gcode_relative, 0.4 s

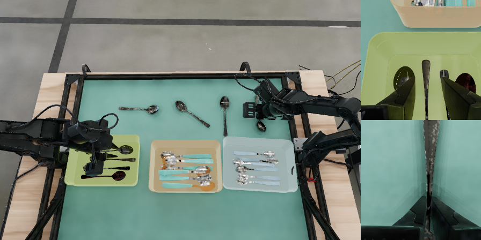R 188 -312 16, 31 14 -94, 0 -99 -14, 4. L 7 234 98, 1 -59 -80, -100 -1 0, 26. Camera -290 -16 1016, 42 2 -91, 0 -100 -2

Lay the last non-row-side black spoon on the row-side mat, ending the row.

T1 G91 G1 X0.0 Y0.0 Z0.0 A0.0 B0.0 C0.0 S23.9
T2 G91 G1 X0.0 Y0.0 Z0.0 A0.0 B0.0 C0.0 S26.6
